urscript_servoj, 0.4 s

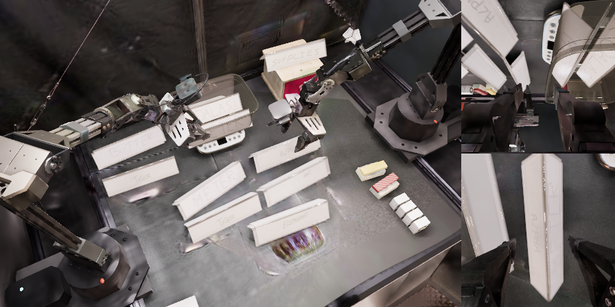R joints -17 2 36 8 34 -19, 99 -111 67, 1 33 -94, 100 -6 -1, 64. L joints 43 -5 39 -55 36 84, 190 111 145, -7 -70 -71, 100 -8 -2, 35. Camera -388 331 928, 50 -26 -82, -46 -89 0
servoj([-0.3029, 0.0304, 0.6267, 0.1343, 0.5958, -0.3364]) # right
rq_move(0) # right
servoj([0.7502, -0.0892, 0.6736, -0.9651, 0.6269, 1.4734]) # left
rq_move(114) # left

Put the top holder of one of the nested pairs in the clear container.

servoj([-0.3033, 0.0193, 0.6227, 0.1317, 0.5955, -0.3281]) # right
servoj([0.7641, -0.0730, 0.6475, -0.9806, 0.6255, 1.4889]) # left
rq_move(120) # left
